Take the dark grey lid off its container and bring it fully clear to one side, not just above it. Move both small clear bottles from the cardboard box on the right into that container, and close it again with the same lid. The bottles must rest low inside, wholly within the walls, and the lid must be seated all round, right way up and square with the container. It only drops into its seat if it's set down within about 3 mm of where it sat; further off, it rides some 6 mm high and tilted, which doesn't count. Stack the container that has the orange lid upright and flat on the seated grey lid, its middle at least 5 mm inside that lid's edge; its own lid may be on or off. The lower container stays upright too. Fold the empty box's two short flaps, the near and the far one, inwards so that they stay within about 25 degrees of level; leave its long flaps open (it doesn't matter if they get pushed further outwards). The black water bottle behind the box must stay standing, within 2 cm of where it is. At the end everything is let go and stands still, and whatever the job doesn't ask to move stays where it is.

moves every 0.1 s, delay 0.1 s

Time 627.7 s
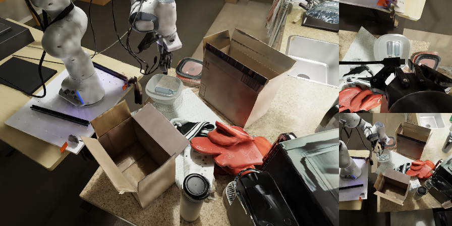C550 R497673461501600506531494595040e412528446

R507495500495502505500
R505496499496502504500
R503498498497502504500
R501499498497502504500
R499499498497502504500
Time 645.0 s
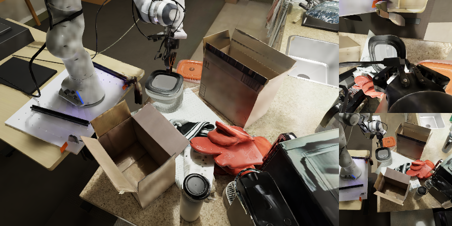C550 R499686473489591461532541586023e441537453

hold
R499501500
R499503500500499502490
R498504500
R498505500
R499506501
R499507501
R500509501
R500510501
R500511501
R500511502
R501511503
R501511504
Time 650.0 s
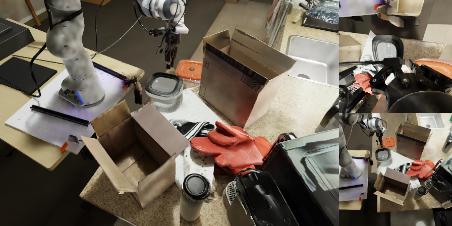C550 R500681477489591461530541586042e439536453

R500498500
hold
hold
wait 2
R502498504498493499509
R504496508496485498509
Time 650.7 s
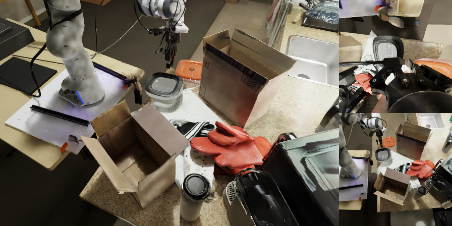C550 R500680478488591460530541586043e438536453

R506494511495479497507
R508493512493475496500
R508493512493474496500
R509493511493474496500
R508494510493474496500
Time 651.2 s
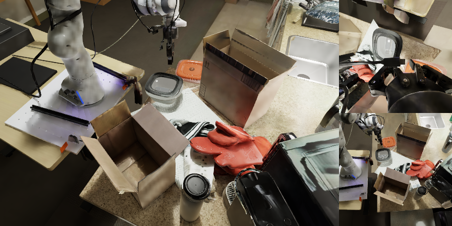C550 R502679483502589454508546588050e437536456

R508495509493474496500
R507496509493473496500
R506498510493473496500
R505500511494473496500
R505502512494473497500
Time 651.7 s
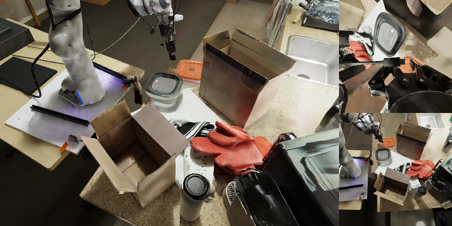C550 R505677487521584449482554582050e436536458

R504504513495472497500
R504506514496472497500
R504509516496472498500
R503511517496472498500
R502513518496472499500
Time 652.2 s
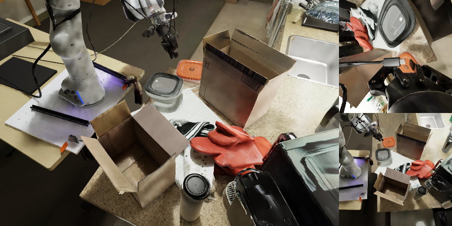C550 R508676491541577451460563567050e435536459

R501515519497472499500
R501518518497472500500
R500520517496472500500
R499525518496474501500
R498528518497476501500
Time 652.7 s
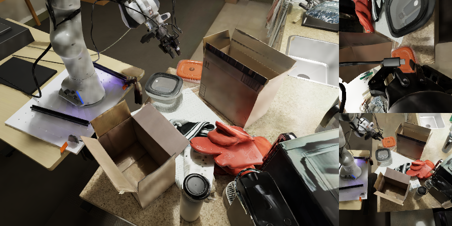C550 R511678496559571461445570545050e436537461

R497528517498480502500
R497528514500484503500
R496527512501487503500
R496525511502489503500
R495524510502491503500
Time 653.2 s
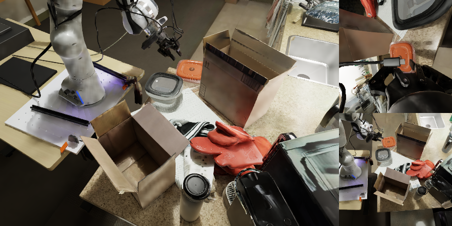C550 R513682500567568470438573527050e440539462

R495524511502491503500
R495524511503491503500
R495523511503492502500
R495520509503495503500
R494518508504497503500
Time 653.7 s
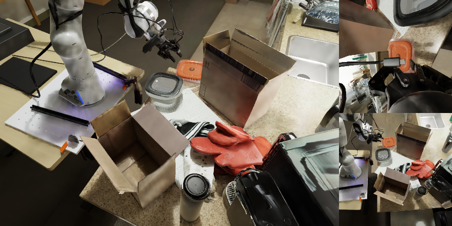C550 R513686501570567475436574519050e443541463

R494515507504498503500
R495514506504498503500
R494513506504498503500
R494514506504498503500
R494512505503499503500
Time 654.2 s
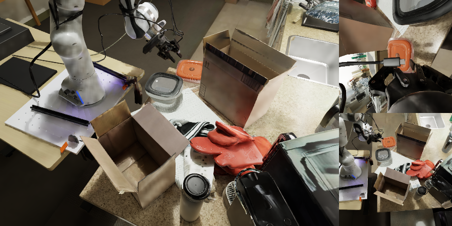C550 R513687502570567477435574519050e444541463

R496509503502499502500
R498505503
R500502502
hold
hold
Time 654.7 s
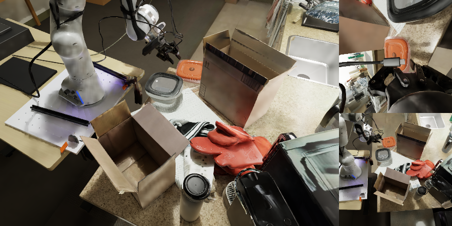C550 R512690503569569479433572520050e445543464

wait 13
R501508498
R502518498
R502519498
R503524498
R505525499
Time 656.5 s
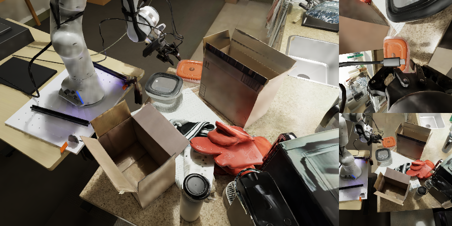C550 R512693503569570480433572519050e447544465

R507524500
R508522500
R508519500
R508516500
R508514500
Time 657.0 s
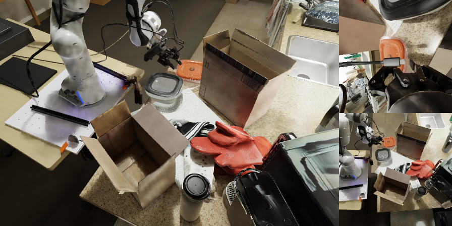C550 R513699502568570480432571519050e452548466

R508513500
R509513500
R507511500
R506509500
R504507500
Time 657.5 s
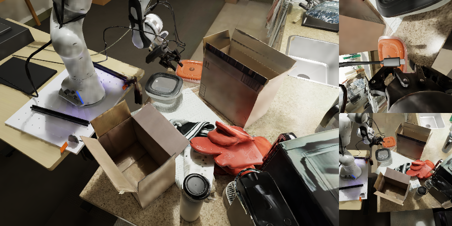C550 R515702502568570480432571519050e455550467

R503505500
R503504500
R503504500
R502504500
R501504501
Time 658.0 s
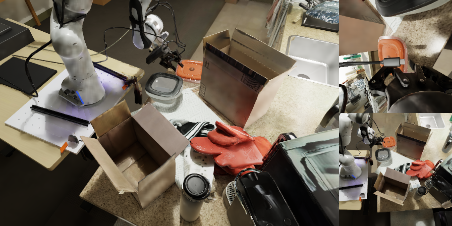C550 R516703502569570479433572520050e455551467

R500502501
hold
hold
hold
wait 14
R500499499500500500460
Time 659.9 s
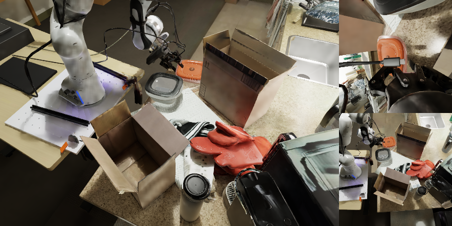C550 R516704502569569479434572520050e456552467

R499499499500500500460
R499500499500500500460
R499500499500500500461
R497503499500500501467
R497504499500500502467
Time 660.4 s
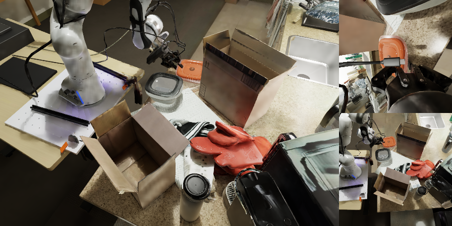C550 R517703502570568479435573520033e456552467

R497504499500500502468
R497504499
R497504499
R497504499
R497504499
R497504499
R498504499
R498504499
R498504499
R498504499
R498504499
R498504499
R498504499
R498497500
R498490501500500501490
R497479507500500498490
R497468513499500495490
R498452514499500495490
R500439512498500495490
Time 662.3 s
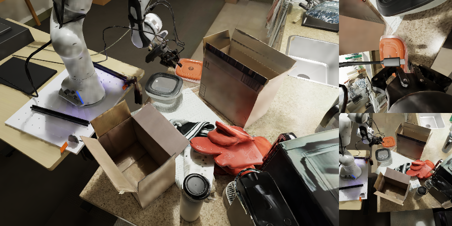C550 R515700503569569479434572520031e453549466

R501428508498500495490
R500421505498501495490
R496417503499504496490
R492416501499506496490
R489431497499512496490
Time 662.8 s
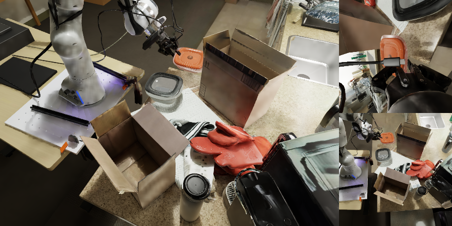C550 R512682506569568476435573522031e440539463

R487446492499516496490
R485463488498520496490
R484475486497523496490
R483481486497524496490
R484483487497525496490
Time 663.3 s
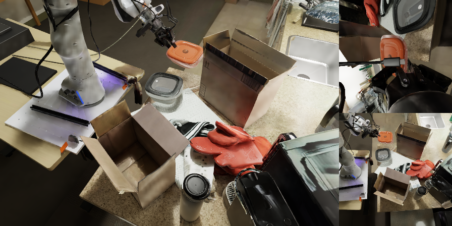C550 R506669501561568460442573536031e428533460

R488483489498526496490
R490484490499526496490
R493487491499526496490
R494489491498527497490
R495490490498527497490
